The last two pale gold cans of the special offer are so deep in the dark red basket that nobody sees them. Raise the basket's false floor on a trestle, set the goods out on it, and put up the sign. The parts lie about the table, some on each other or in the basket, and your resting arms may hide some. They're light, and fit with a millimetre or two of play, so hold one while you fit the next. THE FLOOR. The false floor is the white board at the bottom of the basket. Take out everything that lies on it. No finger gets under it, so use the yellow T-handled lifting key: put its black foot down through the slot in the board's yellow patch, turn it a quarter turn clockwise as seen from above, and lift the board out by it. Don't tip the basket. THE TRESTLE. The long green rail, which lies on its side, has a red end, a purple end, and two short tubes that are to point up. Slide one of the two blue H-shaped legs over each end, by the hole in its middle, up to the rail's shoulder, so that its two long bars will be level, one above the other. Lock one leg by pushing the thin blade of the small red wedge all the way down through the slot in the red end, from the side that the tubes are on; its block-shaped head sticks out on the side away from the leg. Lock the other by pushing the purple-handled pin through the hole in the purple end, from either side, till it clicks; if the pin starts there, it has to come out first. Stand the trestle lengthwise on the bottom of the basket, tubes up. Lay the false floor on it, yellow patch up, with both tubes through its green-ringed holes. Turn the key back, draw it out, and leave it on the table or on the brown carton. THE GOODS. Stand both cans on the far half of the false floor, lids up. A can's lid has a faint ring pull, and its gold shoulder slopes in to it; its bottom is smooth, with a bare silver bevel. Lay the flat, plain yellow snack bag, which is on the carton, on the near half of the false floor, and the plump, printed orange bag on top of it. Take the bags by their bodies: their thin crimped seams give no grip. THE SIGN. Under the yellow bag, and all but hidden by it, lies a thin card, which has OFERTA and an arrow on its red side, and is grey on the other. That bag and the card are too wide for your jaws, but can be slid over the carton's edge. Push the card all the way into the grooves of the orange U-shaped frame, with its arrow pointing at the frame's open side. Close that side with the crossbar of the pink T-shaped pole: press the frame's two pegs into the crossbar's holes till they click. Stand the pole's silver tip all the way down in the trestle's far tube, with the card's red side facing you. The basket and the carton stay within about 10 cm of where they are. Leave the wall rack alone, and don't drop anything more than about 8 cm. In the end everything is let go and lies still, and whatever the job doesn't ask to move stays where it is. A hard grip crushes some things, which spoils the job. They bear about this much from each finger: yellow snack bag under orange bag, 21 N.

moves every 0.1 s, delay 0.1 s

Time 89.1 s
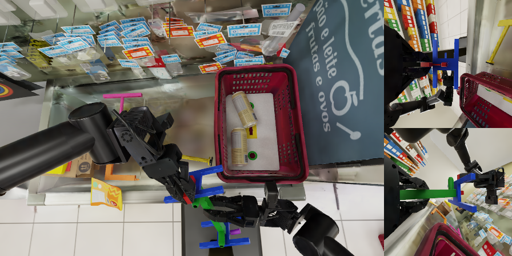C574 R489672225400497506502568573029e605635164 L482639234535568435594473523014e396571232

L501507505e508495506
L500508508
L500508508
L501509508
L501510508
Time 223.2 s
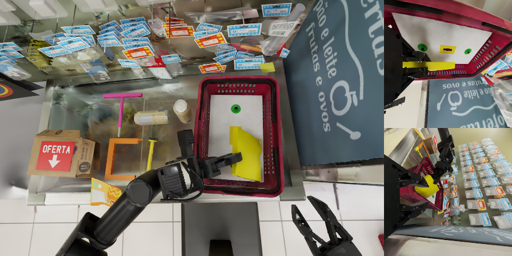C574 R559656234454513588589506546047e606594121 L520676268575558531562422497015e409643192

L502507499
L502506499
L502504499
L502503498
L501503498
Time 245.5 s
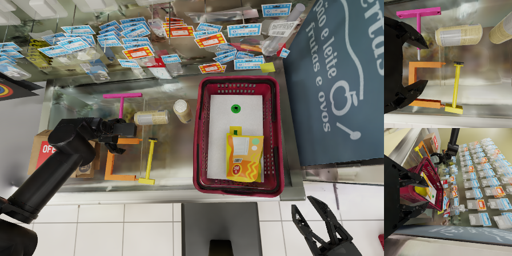C574 R559656234454513588589506546047e606594121 L398710289500600501498501400089e385606213

L502516498499500501468
L502518498499501500482
L501518499500501500490
L501515498
L501512498
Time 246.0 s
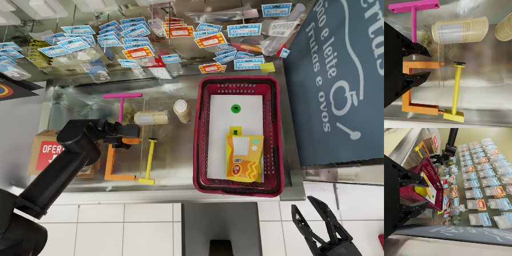C574 R559656234454513588589506546047e606594121 L399717289500600501498501400048e388609215

L501511499
L501511499
L501507498
L501503499
hold
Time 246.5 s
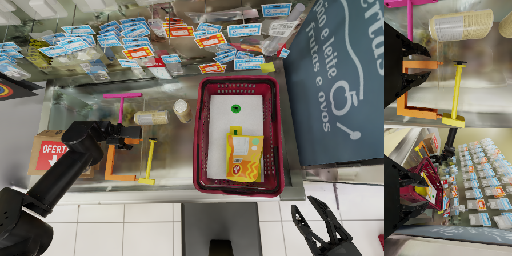C574 R559656234454513588589506546047e606594121 L399721289500600500498500400048e390611216

hold
L500501499500500500460
L500501499500500500460
L501501499499500500462
L500500500500500500477
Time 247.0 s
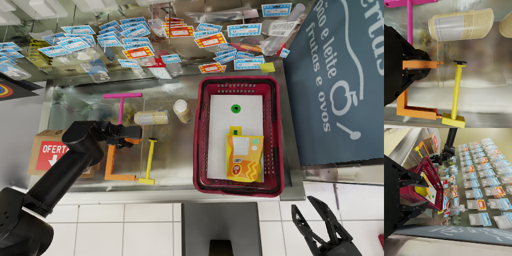C574 R559656234454513588589506546047e606594121 L399721289500600500498500400024e390611216

L500500500500500500477
L500500500500500500477
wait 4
R500500500500500500491 L500485499
R500500500500500500491 L500470499
R500500500500500500492 L506453506503499493490
L512445511505498486490
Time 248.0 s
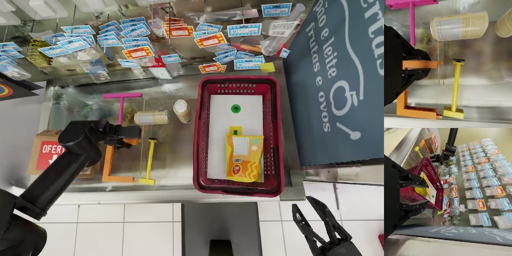C574 R559656234454513588589506546040e606594121 L400715287502600499498499400024e387608214

L524444514504496482490
L536446515503495480490
L546448514502495481490
L546450511500494483490
L549450508500494484490e498500497
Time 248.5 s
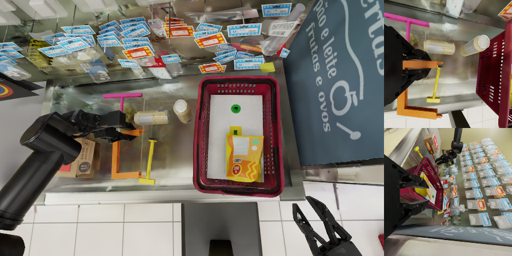C574 R559656234454513588589506546038e606594121 L417689292533594504507502400024e381601209

L548448506500494484490e498501496
L549450500500494484490
L547452498501494485490
L546450497503494486490
L545450495504493486490
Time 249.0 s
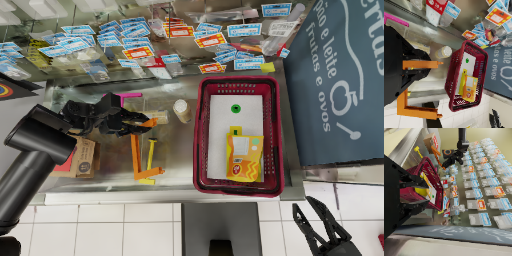C574 R559656234454513588589506546038e606594121 L442664294558581510520498402024e379599207

L545450493506493486490
L544451492507494486490
R491492503503498499500 L545453491510494485490
R482484506506497499500 L546454490512493484490e494503482
R470474511509496499500 L549458489514494483490e495508481
